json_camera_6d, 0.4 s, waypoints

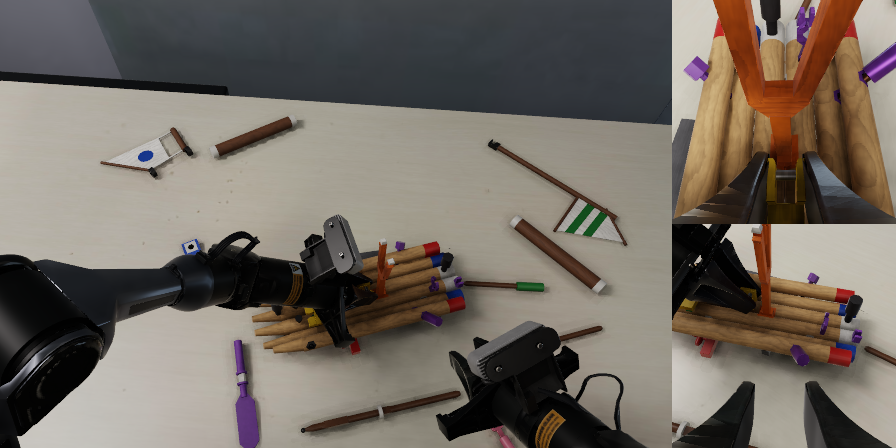R 154 151 602, -36 -32 88, 90 -36 24, 26. L 41 94 748, 75 17 64, 28 80 -53, 17. Camera 734, 0 -55 -83
{"right": {"position": [0.154, 0.151, 0.602], "rotation": [-0.243, -0.876, -0.416, 0.901, -0.363, 0.239], "gripper": 0.026}, "left": {"position": [0.041, 0.094, 0.748], "rotation": [0.605, -0.576, -0.549, 0.277, 0.799, -0.533], "gripper": 0.017}}

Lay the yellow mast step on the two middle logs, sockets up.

{"right": {"position": [0.154, 0.151, 0.602], "rotation": [-0.243, -0.877, -0.415, 0.900, -0.363, 0.239], "gripper": 0.027}, "left": {"position": [0.038, 0.097, 0.753], "rotation": [0.611, -0.573, -0.547, 0.277, 0.801, -0.531], "gripper": 0.000}}
